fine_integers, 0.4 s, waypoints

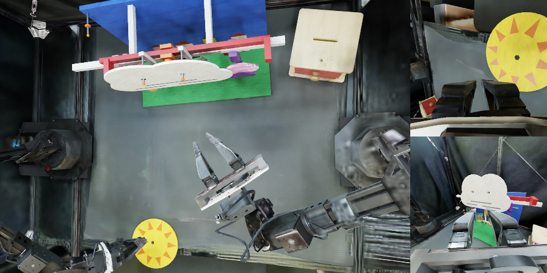R 17 -77 326, 82 54 17, 55 -83 0, 24. L -256 151 98, 13 -70 -70, -9 69 -72, 6. Camera 1 -209 875, 5 23 -97, 1 -97 -23
1655,-7672,32640,-17017,-5111,-20247,2437,-25594,15140,9765,-2069,28124,-11815,614

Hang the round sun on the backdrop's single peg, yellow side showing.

1656,-7672,32640,-17023,-5089,-20256,2380,-27538,14420,11875,-2592,23678,-17895,0
